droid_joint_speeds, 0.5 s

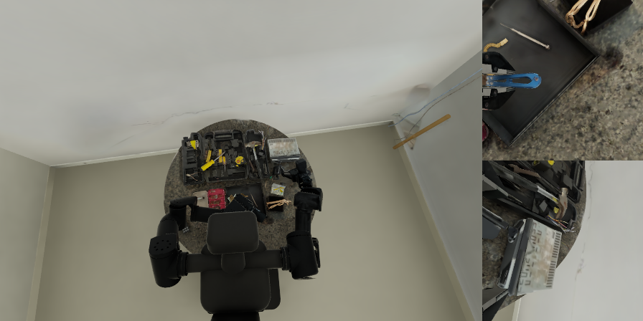R joints 11 -10 -14 -116 8 47 36, 459 -324 157, 78 23 -59, 29 -96 0, 107. L joints -38 15 -97 -107 -51 56 -85, 233 -48 76, -1 -1 -100, -76 65 0, 17. Camera 71 -38 1400, 33 0 -95, -5 -100 -1

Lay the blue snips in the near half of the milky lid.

[0.00, 0.00, 0.00, 0.00, 0.00, 0.00, 0.00, 0.00, -0.05, 0.49, 0.05, -0.41, 0.08, -0.21, 0.05, 1.00]
